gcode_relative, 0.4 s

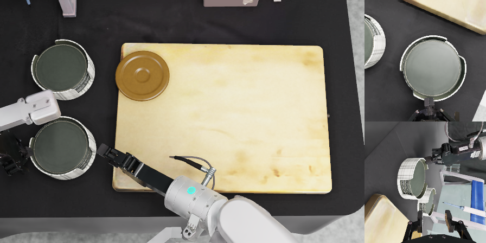R 323 -64 106, 46 82 -35, 18 30 94, 39. L 340 107 44, 11 -24 -97, -90 -43 0, 0. Camera 157 -201 873, 29 3 -96, 3 -100 -2

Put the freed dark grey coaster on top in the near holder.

T1 G91 G1 X-0.1 Y-2.7 Z1.3 A0.0 B0.0 C0.0 S40.2
T2 G91 G1 X1.0 Y-0.3 Z2.7
